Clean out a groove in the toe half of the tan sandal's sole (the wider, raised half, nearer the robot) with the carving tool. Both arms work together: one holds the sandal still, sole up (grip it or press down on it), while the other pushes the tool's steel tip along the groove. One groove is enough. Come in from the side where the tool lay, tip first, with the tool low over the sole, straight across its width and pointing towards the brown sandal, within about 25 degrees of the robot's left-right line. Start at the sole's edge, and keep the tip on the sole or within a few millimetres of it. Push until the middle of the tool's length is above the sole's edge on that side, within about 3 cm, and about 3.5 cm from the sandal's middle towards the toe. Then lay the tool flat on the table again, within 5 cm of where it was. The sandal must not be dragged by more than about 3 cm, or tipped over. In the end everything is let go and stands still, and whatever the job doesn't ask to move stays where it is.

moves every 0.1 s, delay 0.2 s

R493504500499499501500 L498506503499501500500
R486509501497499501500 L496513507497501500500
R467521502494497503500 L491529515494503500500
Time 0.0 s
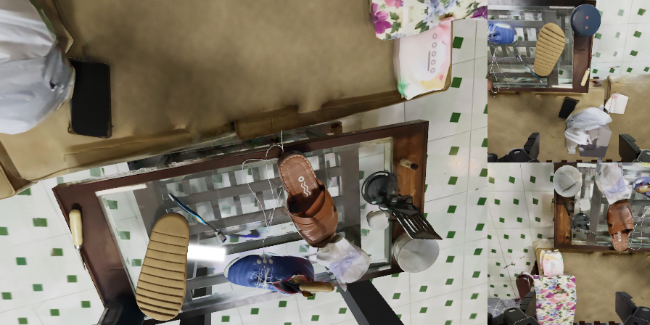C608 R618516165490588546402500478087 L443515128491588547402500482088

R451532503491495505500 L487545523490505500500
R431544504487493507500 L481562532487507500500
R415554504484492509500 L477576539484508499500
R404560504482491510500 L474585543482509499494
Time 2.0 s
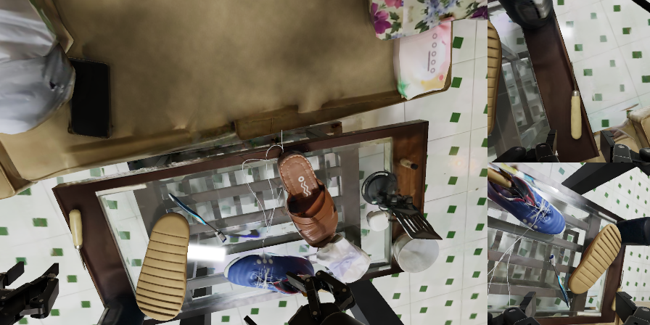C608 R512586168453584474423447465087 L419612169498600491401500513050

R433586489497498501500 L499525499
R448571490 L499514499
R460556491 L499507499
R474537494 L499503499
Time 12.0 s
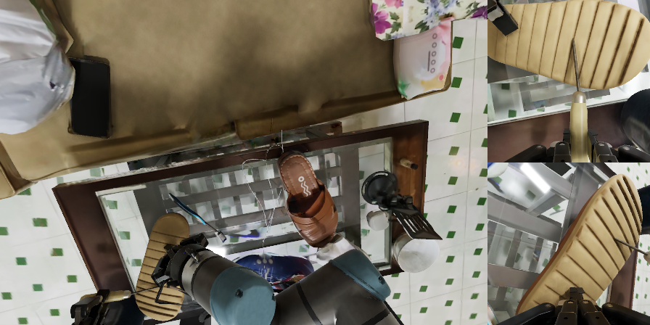C608 R470629158452582470425444465000 L437623135501600500498500400021

R501502499 L515500495
R501502499 L512500496
R501502499 L508500498
R501502499 L504500499
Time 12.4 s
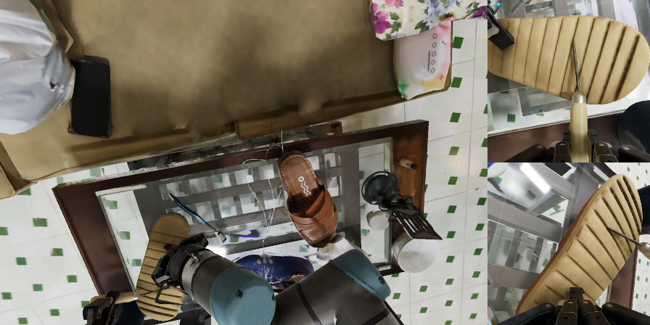C608 R470629158452582470425444465000 L442623134501600500498500400021

R501502499 L502500500
R501502499
R501502499
R501502499
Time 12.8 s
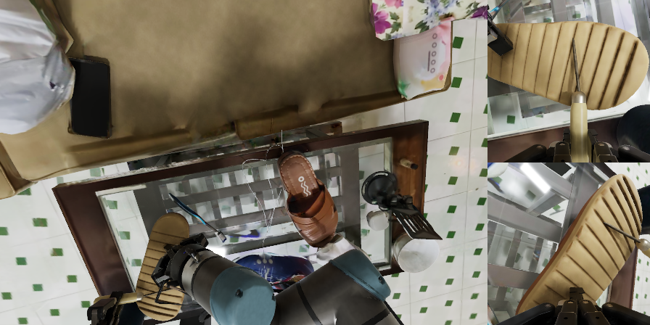C608 R470629158452582470425444465000 L443623134501600500498500400021

R501502499
R501502499
R501502499
R501502499
R501502499
R501502499
R501502499
R501502499 L497494500
R501502499 L493488501
R501502499 L488485507499507500490
R501502499 L483483513499514500490
R501502499 L480487523499528499490
R501502499 L477491531498539499490
R501495499 L475495538498549498490
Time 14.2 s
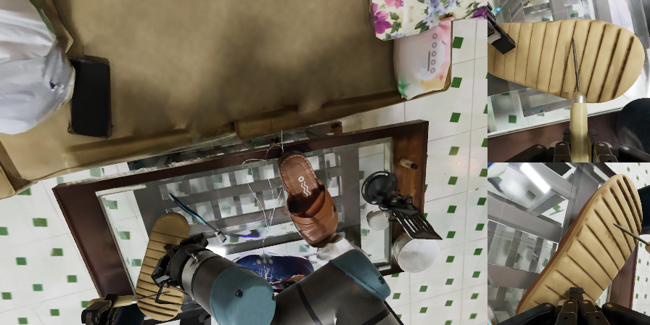C608 R470629158452582470425444465000 L440619136501600500491500400021

R501488499 L473498542498555498490
R510479501500500500517 L472499545498559498490
R518470503500500500517 L471500546498561498490
R537465507500500500535 L471501547498562498490
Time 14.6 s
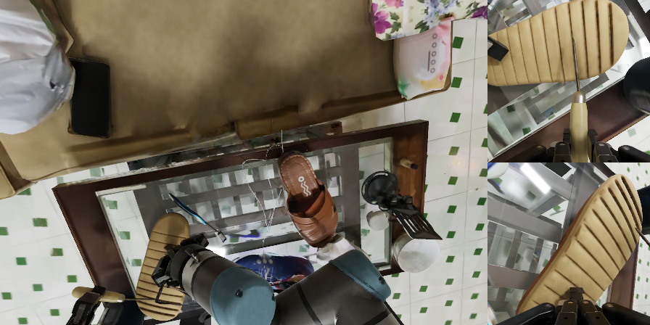C608 R471628158452582469425444465001 L434618145501600498452499412021

R554463511500500500535 L471501547497562498490
R568462513500500500540 L471504547497562498490
R577462515500500500535 L472507546497562498490
R579463515500500500540 L475515543498558498490
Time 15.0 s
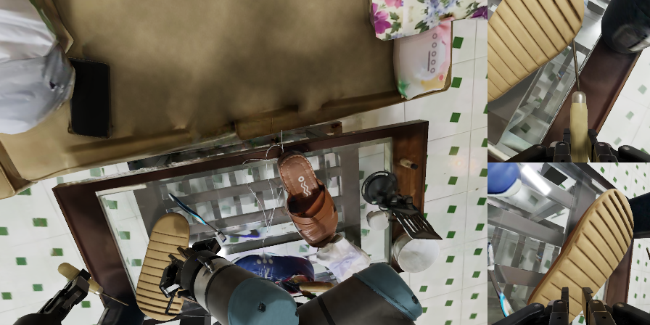C608 R480620160452582469425444465028 L427618156501600495414498448021

R578464515500500500535 L478522539498554498490
R565470512500500500540 L486538529498542499490
R553476509500500500536 L493551520499532499490
R535484506500500500526 L498555512499521499490
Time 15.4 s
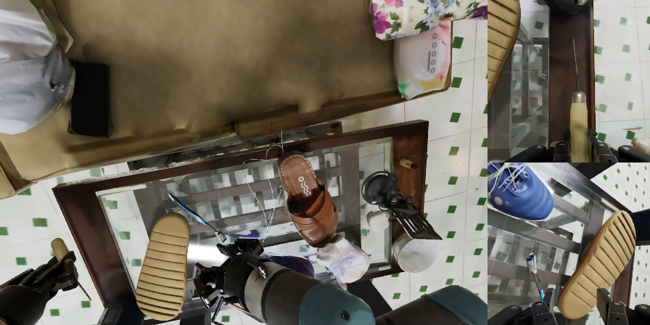C608 R498611164452582469425444465062 L421622166500600493400499494021

R522490503500500500518 L501554506499513500490
R512494502500500500508 L502545503500507500490
R506497501 L502537501500504500490
R503498500 L502528500
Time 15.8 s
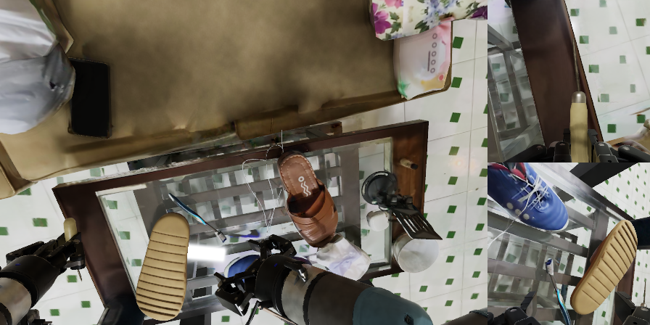C608 R506608166452582469425444465088 L421635169499600493401500510021

R502499500 L501520499
L501513499
L501508499
L501505500
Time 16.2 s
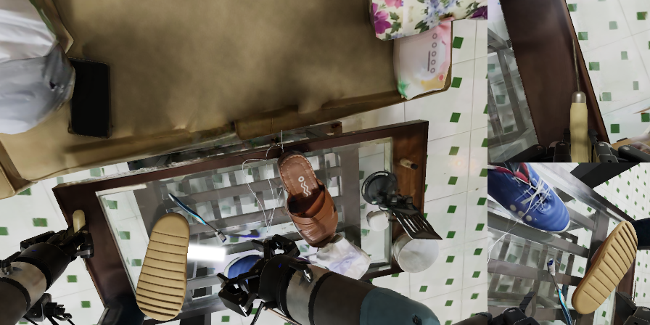C608 R507608166452582469425444465088 L421641169499600493401500512021

L501503500
hold
hold
hold
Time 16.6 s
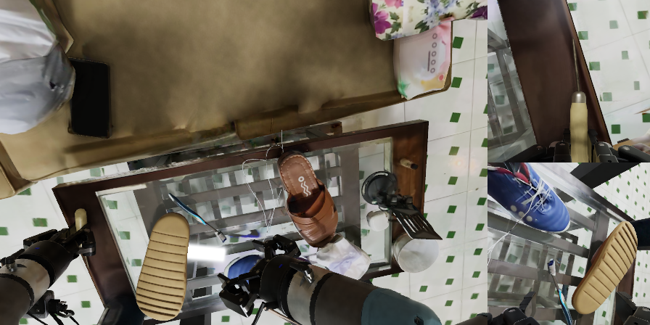C608 R507607166452582469425444465088 L421642169499600493401500512021

hold
hold
L500499500500500500518
L500498500500500500518
L500497500500500500518
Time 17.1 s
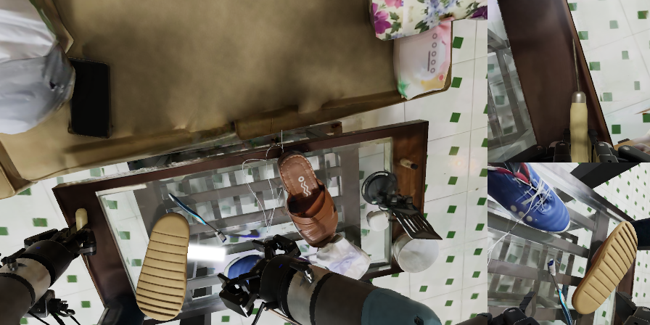C608 R507607166452582469425444465088 L421642169499600493401500512021

L500497500500500500518
L499491501500500500515
L499485502
L500472503
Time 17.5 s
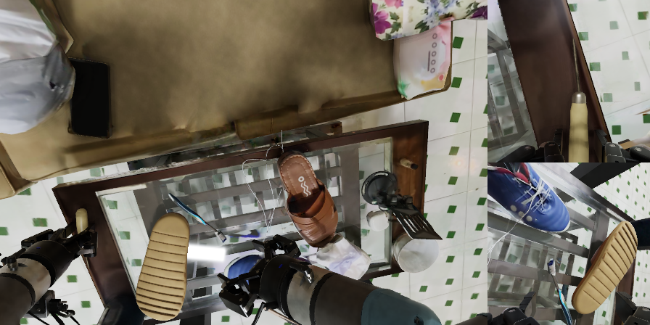C608 R507607166452582469425444465088 L421642168499600492401500512039

L500462504
L500445505
L500432506
L500426507501499500516
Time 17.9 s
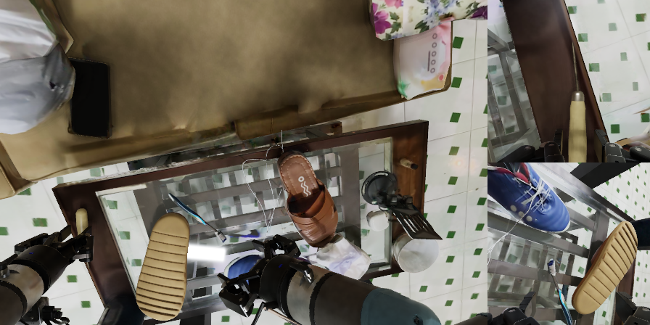C608 R507608166452582469425444465088 L421635169499600492401500512039

L501425506501499500516
L501437505500499500532
L501449504500500500532
L500466503500500500524
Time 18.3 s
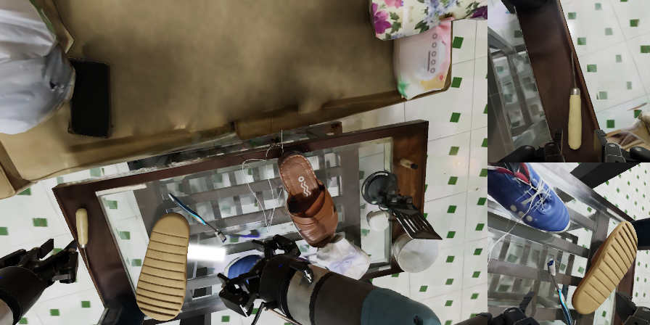C608 R507607166452582469425444465088 L421618171499600492401500512046

L500479502500500500516
L500488502501500500509
L500493501
L500496501
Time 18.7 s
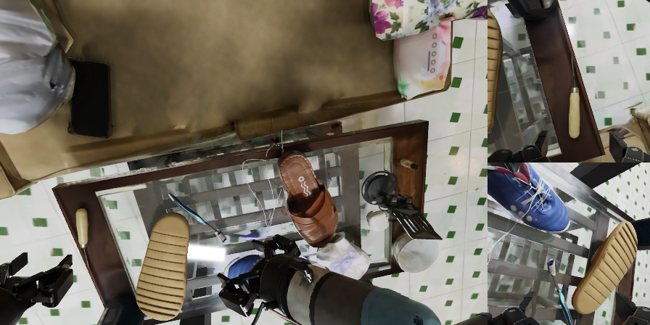C608 R507607166452582469425444465088 L421611171499600492401500512070

L500498501
hold
hold
hold
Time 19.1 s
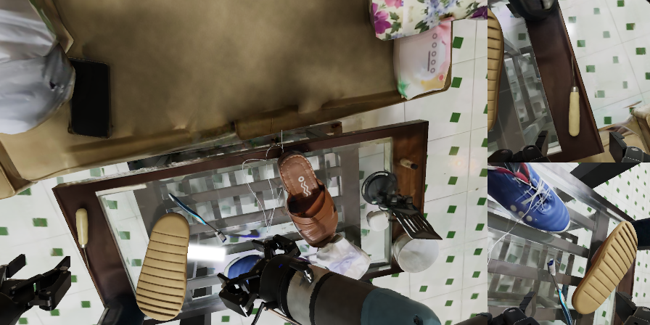C608 R507607166452582469425444465088 L421609171499600493401500512070

hold
hold
hold
hold
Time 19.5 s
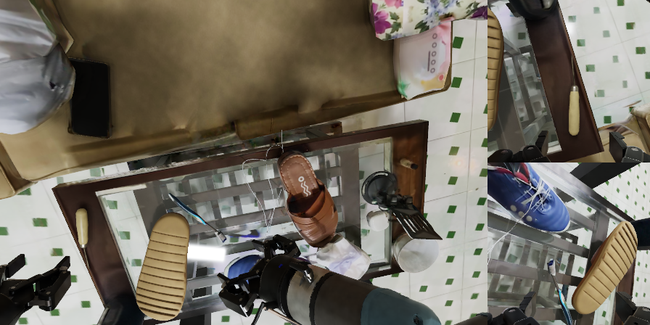C608 R507607166452582469425444465088 L421610171499600493401500512070

hold
hold
hold
hold
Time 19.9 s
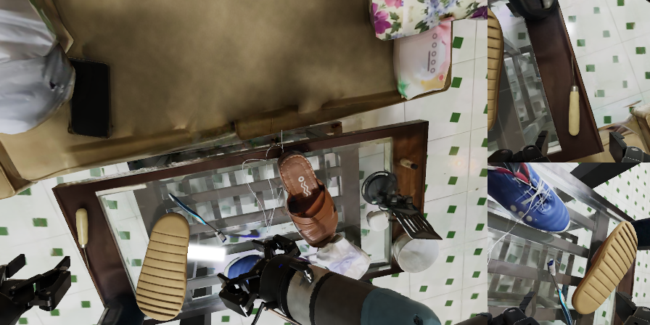C608 R507607166452582469425444465088 L421610171499600493401500512070

hold
hold
hold
hold
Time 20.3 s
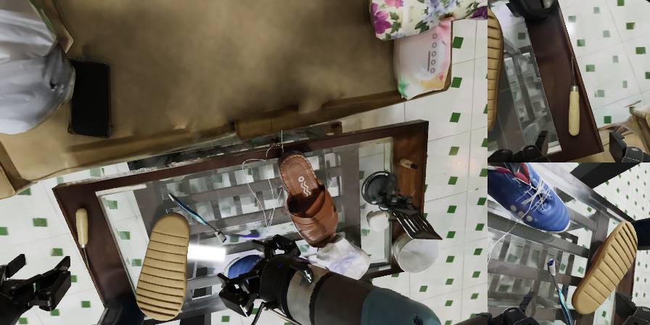C608 R507607166452582469425444465088 L421610171499600493401500512070

done
